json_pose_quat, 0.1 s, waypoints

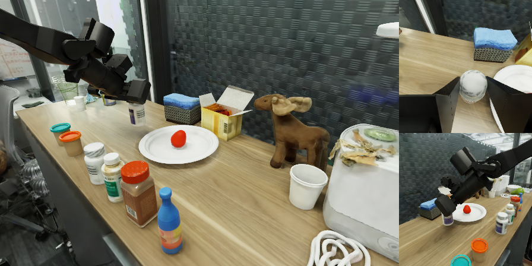R 564 197 113, 73 23 -64, 30 -95 0, 35. Camera 252 -370 308, 65 62 -45, 69 -72 -1
{"arm": {"position": [0.564, 0.197, 0.113], "rotation": [0.066, -0.895, -0.139, -0.419], "gripper": 0.035}}

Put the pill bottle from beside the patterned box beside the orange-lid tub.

{"arm": {"position": [0.509, 0.184, 0.116], "rotation": [0.070, -0.895, -0.144, -0.416], "gripper": 0.024}}
